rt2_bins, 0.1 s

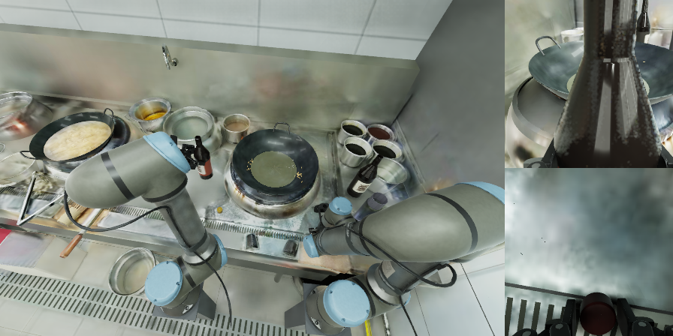R 304 -305 13, 0 0 -100, 14 -99 0, 40. L 552 294 251, 30 -89 -34, -95 -32 0, 75. Camera -109 11 1011, 63 4 -77, 9 -100 2

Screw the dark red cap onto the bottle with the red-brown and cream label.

0 128 128 128 128 128 128 254 128 128 128 128 128 128 150
